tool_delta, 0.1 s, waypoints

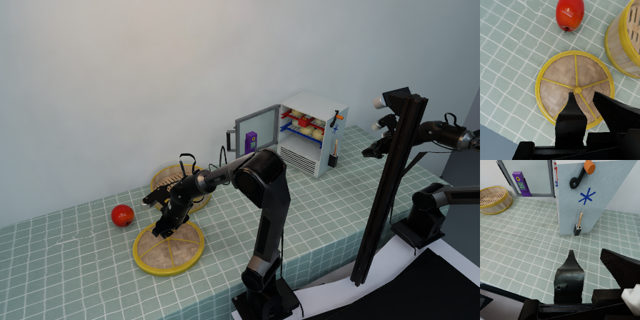R 446 640 969, -50 66 56, 74 0 67, 52. L -214 751 708, -35 90 25, 58 0 81, 41. Camera 841, 0 58 82, 100 0 0

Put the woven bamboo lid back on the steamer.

R500500499500500500501 L499501515500499500499
